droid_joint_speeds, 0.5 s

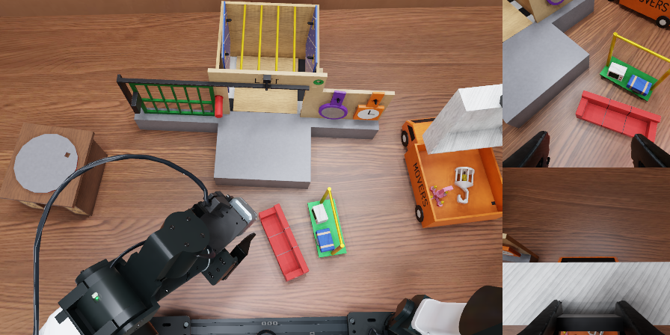R joints -33 87 97 -68 -24 -31, 341 -389 300, 62 6 -78, 10 -100 0, 36. L joints -49 44 44 -40 0 0, 169 53 220, 50 -58 -64, -76 -65 0, 51. Camera 32 31 893, 33 0 -94, -2 -100 0

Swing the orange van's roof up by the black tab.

[0.05, 0.06, 0.07, 0.01, 0.03, 0.04, 0.64, 0.00, 0.00, 0.00, 0.00, 0.00, 0.00, 0.47]
